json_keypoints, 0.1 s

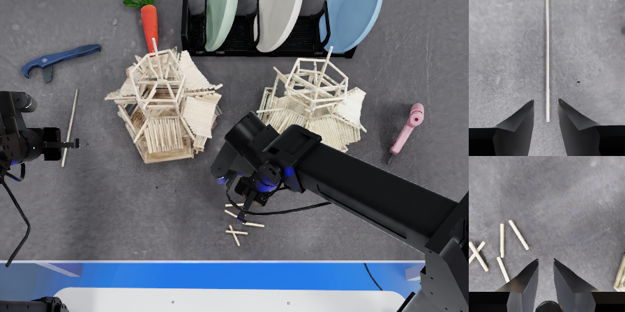R 265 -38 78, 15 17 -97, 89 -46 6, 13. L 349 364 85, 48 -1 -87, -1 -100 0, 21. Camera -3 10 848, 39 -2 -92, 0 -100 2
{"right": {"points": [246.5, -58.7, 194.6, 250.2, -30.7, 76.8, 279.8, -46.0, 78.8]}, "left": {"points": [290.6, 364.8, 189.7, 348.7, 343.6, 84.8, 349.0, 384.6, 84.7]}}

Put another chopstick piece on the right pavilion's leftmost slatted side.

{"right": {"points": [249.6, -48.7, 180.7, 234.9, -22.9, 63.2, 269.4, -24.8, 63.5]}, "left": {"points": [290.5, 365.0, 189.7, 348.5, 343.2, 84.8, 348.8, 385.1, 84.7]}}
